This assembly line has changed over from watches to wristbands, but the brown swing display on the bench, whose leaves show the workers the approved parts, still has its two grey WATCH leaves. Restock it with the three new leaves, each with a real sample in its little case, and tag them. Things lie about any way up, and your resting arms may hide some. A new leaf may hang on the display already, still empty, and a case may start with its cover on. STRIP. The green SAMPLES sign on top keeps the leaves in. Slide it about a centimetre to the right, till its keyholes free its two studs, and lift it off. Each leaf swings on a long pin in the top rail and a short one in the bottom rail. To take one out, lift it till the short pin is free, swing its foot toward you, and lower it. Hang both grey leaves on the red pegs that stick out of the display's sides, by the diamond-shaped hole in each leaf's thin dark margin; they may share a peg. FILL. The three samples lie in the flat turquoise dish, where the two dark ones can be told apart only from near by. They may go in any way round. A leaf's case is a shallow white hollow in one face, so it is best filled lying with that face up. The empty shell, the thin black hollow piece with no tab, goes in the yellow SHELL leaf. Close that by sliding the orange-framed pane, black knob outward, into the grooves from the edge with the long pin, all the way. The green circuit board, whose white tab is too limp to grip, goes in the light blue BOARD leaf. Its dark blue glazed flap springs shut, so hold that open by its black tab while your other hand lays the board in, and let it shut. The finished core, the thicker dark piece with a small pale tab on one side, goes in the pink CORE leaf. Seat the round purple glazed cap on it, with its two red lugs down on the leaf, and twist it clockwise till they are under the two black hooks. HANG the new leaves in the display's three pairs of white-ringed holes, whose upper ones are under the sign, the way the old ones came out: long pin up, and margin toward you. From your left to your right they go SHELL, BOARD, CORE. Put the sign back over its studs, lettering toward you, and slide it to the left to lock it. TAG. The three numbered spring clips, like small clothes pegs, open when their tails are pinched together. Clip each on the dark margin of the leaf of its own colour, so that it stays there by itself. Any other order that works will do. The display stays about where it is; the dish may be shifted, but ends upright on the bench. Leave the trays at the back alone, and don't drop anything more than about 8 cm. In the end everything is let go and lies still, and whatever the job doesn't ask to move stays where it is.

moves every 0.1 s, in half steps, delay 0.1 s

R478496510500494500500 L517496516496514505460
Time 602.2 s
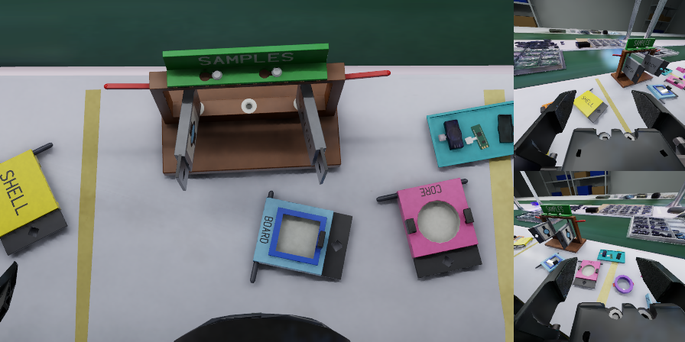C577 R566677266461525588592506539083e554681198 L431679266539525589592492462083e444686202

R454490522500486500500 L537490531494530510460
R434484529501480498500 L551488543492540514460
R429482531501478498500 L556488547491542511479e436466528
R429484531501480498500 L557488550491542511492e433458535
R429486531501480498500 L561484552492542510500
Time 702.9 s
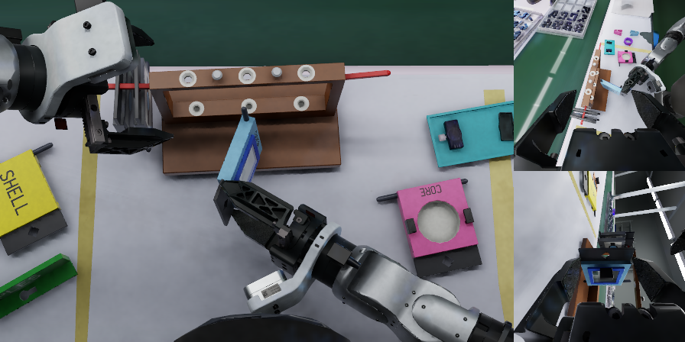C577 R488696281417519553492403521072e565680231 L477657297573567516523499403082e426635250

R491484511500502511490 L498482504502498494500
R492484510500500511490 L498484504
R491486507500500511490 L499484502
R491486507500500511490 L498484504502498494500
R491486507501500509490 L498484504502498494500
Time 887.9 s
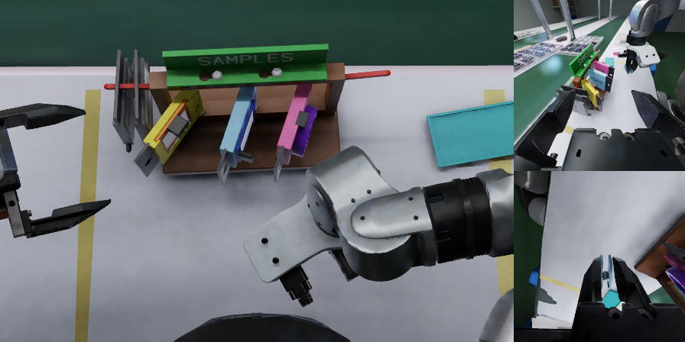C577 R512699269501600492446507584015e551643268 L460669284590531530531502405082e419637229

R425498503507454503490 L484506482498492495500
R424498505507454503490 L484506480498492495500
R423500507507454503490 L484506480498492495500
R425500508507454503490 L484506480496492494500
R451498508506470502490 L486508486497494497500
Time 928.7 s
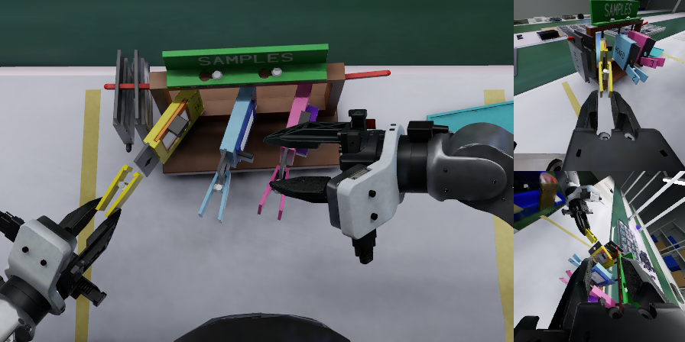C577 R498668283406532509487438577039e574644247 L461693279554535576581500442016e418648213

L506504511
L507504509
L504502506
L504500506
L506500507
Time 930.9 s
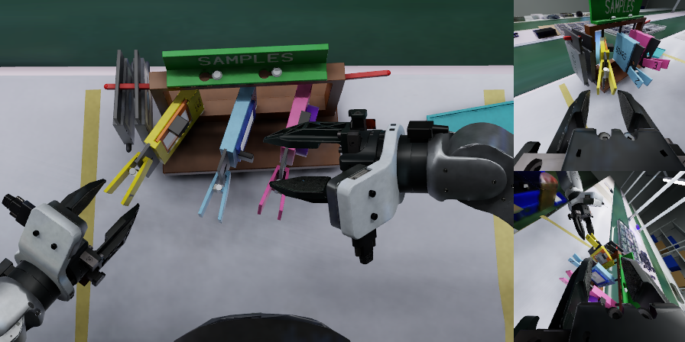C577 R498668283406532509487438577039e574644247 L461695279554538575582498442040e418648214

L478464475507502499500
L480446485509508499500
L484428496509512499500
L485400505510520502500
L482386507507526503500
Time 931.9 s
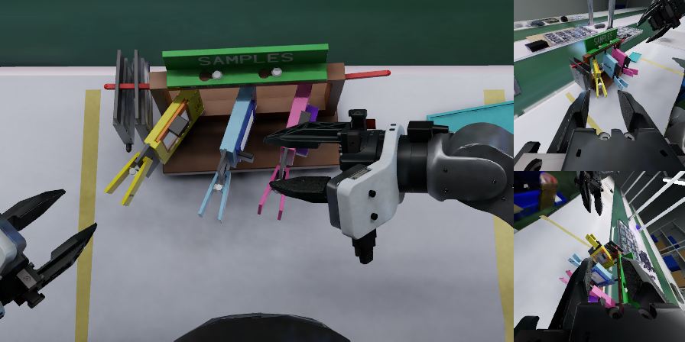C577 R498668283406532509487438577039e574644247 L456675274565538565571500429040e421635204

L491500501
L493500501
L493500501
L496500500
hold
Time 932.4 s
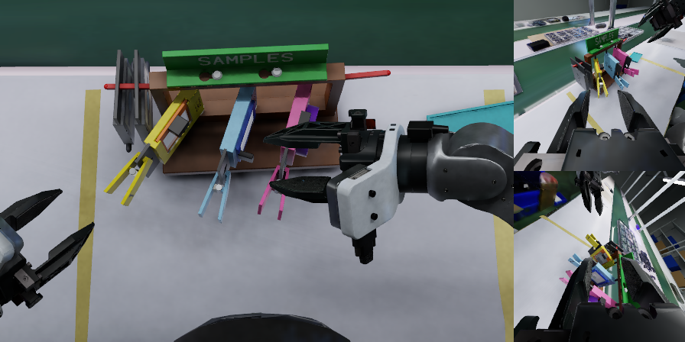C577 R498668283406532509487438577039e574644247 L455675274564538566572500430040e421635204

hold
hold
hold
hold
hold
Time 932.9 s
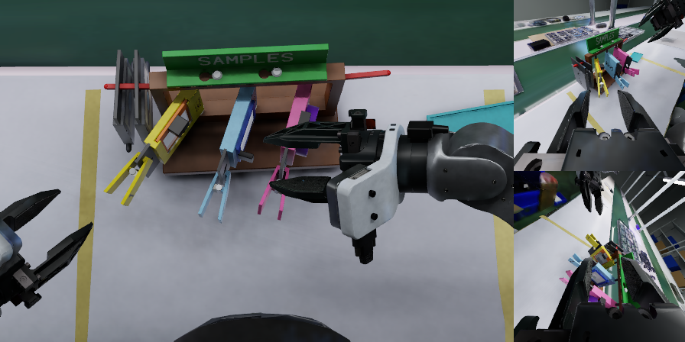C577 R498668283406532509487438577039e574644247 L455675274564538566572500430040e422635204

hold
hold
hold
hold
hold
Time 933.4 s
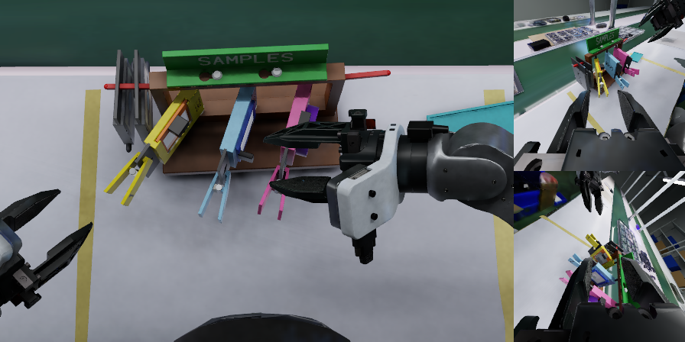C577 R498668283406532509487438577039e574644247 L455675274564538566572500430040e422635204

hold
hold
hold
hold
hold
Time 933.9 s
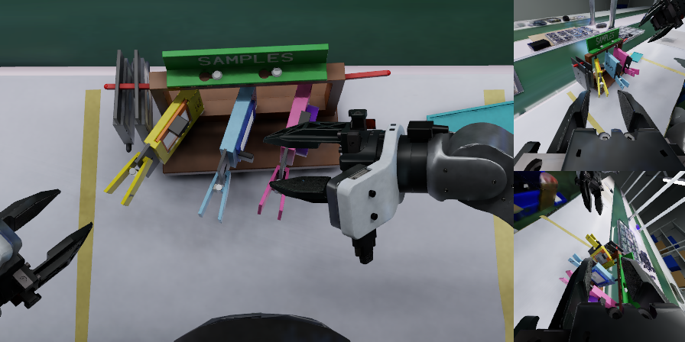C577 R498668283406532509487438577039e574644247 L455675274564538566572500430040e422635204

done
